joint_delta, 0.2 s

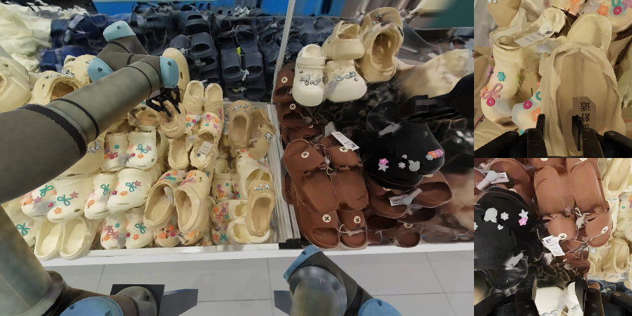R joints 46 -124 106 -94 -72 -39, 384 -371 1373, 47 -1 -88, 1 100 0, 48. L joints 81 -62 80 -109 -106 -29, 674 254 1096, -4 -26 -96, -35 91 -23, 34. Camera 86 -4 1688, 53 0 -85, 1 -100 0

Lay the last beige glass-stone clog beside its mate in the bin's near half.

R500500500500500500499 L489488479529500488466
